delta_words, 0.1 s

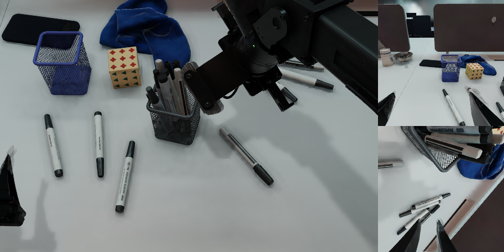R 68 533 441, -12 88 45, -53 -44 73, 21. L -304 528 275, 4 1 100, 100 -1 -4, 88. Camera 687, -2 85 53, 100 2 0

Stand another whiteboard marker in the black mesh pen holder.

R right 25 down 18 away 10 tipnear 4 cw 16 tipleft 14 close 1 L tipaway 0
